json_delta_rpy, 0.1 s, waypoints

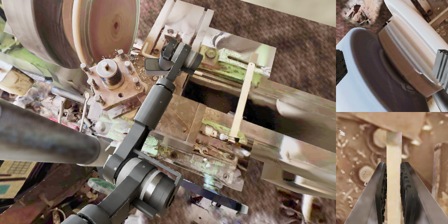R 527 70 90, 0 28 -96, 92 -37 -10, 12. L 472 399 487, 2 1 -100, 2 -100 -1, 80. Camera 381 -296 771, 13 28 -95, 90 -43 0

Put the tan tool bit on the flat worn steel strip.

{"right": {"position": {"x": -1.2, "y": -0.1, "z": -2.2}, "rotation": {"roll": 0.0, "pitch": 0.1, "yaw": 0.2}, "grip": 0.00}, "left": {"position": {"x": -0.8, "y": 2.9, "z": 0.1}}}
